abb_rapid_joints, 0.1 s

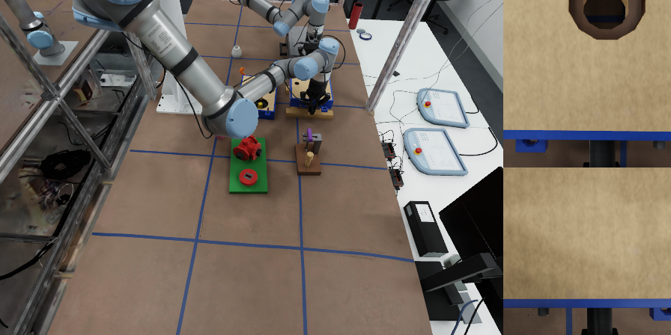R joints 50 -40 72 -91 123 -40, 650 -185 130, 0 -1 -100, 100 -1 0, 22. L joints -50 -141 -70 -93 -124 40, 653 176 129, -1 0 -100, -100 1 1, 22. Camera 421 -1147 986, -3 58 -82, 100 6 1
T_ROB_R: MoveAbsJ [50.1,-40.5,71.9,-91.1,123.0,-40.3], vmax, fine, tool0;
T_ROB_R: g_MoveTo 22.1;
T_ROB_L: MoveAbsJ [-50.0,-141.2,-70.1,-92.6,-123.8,39.5], vmax, fine, tool0;
T_ROB_L: g_MoveTo 22.1;

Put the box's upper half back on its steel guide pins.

T_ROB_R: MoveAbsJ [49.5,-42.5,76.4,-93.0,122.8,-39.6], vmax, fine, tool0;
T_ROB_R: g_MoveTo 0.1;
T_ROB_L: MoveAbsJ [-49.5,-139.3,-74.5,-90.7,-123.6,38.9], vmax, fine, tool0;
T_ROB_L: g_MoveTo 0.1;
